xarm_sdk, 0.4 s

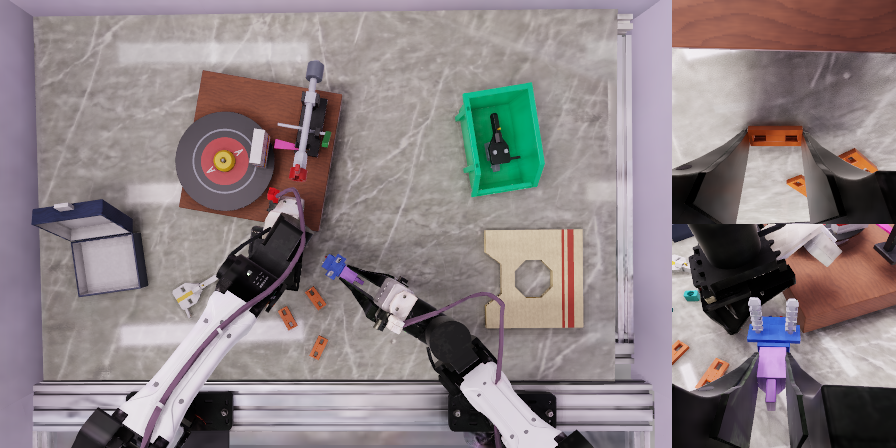R 269 -17 98, 51 85 -12, 86 -51 -2, 20. L 273 116 15, 14 -2 -99, -16 -99 0, 42. Camera 359 1 856, 0 1 -100, 0 -100 -1
right.set_servo_cartesian([269.2, -16.6, 98.0, -171.8, -83.0, 51.2])
right.set_gripper_position(199)
left.set_servo_cartesian([272.6, 116.0, 15.5, -179.9, -8.3, -9.3])
left.set_gripper_position(417)

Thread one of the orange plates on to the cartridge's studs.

right.set_servo_cartesian([269.5, -16.8, 98.0, -171.8, -83.0, 51.0])
right.set_gripper_position(0)
left.set_servo_cartesian([271.5, 116.1, 40.7, -179.8, -8.3, -9.3])
left.set_gripper_position(0)
